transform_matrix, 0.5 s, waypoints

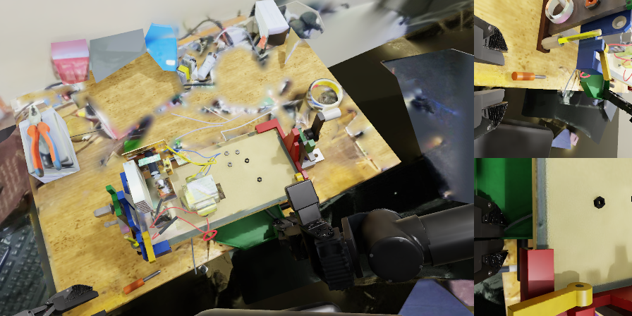R 322 -129 22, 50 8 -86, 16 -99 0, 3. L 227 306 55, 27 -76 -59, -94 -33 0, 31. Camera 157 24 823, 40 -9 -91, -21 -98 0
right matrix: 0.852 0.163 0.498 0.322 0.142 -0.987 0.081 -0.129 0.505 0.002 -0.863 0.022; gripper: 0.003
left matrix: 0.193 -0.944 0.268 0.227 -0.563 -0.330 -0.758 0.306 0.804 -0.005 -0.595 0.055; gripper: 0.031

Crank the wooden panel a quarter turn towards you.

right matrix: 0.852 0.164 0.497 0.322 0.144 -0.987 0.078 -0.128 0.503 0.005 -0.864 0.021; gripper: 0.026
left matrix: 0.192 -0.944 0.268 0.227 -0.563 -0.329 -0.758 0.306 0.804 -0.005 -0.595 0.055
